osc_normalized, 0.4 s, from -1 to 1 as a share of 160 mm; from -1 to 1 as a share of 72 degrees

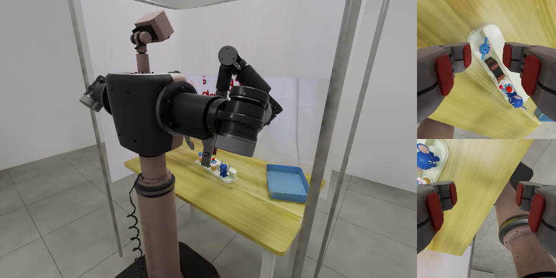R 201 -124 191, -9 14 -99, -91 -41 2, 105. L 413 136 114, 19 -18 -97, 67 -70 26, 59. Camera -414 -637 572, 72 61 -34, 64 -76 0

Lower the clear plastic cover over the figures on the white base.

[0.000, 0.000, 0.000, 0.000, 0.000, 0.000, -1.00, 0.131, 0.169, 0.078, 0.065, -0.070, -0.135, -0.10]
